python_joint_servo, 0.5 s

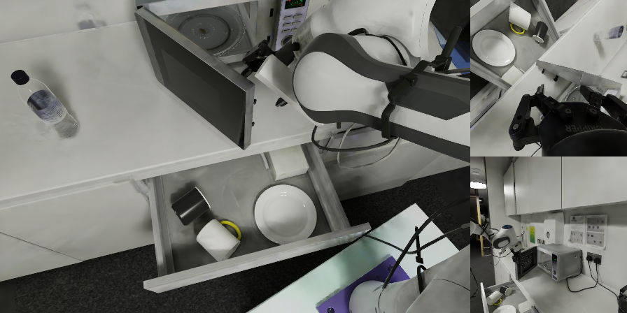R joints 9 -27 -8 -144 19 142 45, 506 48 621, 42 25 -87, 72 49 49, 88. Camera 170 305 1118, 40 -23 -89, -50 -86 -1
arm.servo_j([0.163, -0.467, -0.137, -2.506, 0.324, 2.486, 0.788])
arm.gripper.move(0.088)

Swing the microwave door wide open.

arm.servo_j([0.303, -0.482, -0.132, -2.516, 0.412, 2.435, 0.643])
